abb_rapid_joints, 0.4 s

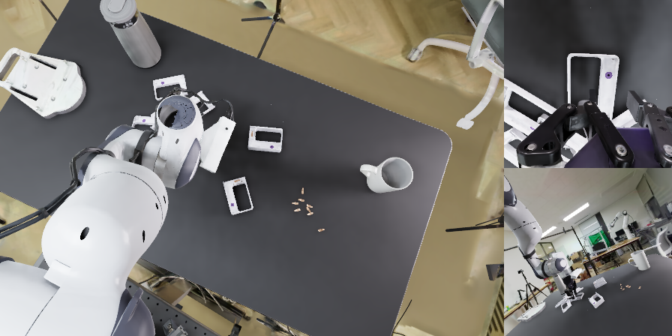R joints -17 29 25 -128 -9 157 -83, 536 108 39, 1 13 -99, -99 -10 -3, 43. Camera 400 -163 964, 18 9 -98, 47 -88 0
MoveAbsJ [-16.6,29.4,24.5,-128.5,-8.9,156.7,-83.4], vmax, fine, tool0;
g_MoveTo 43.4;

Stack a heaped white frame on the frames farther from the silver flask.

MoveAbsJ [-14.2,30.8,22.3,-127.5,-10.5,157.5,-81.1], vmax, fine, tool0;
g_MoveTo 43.5;
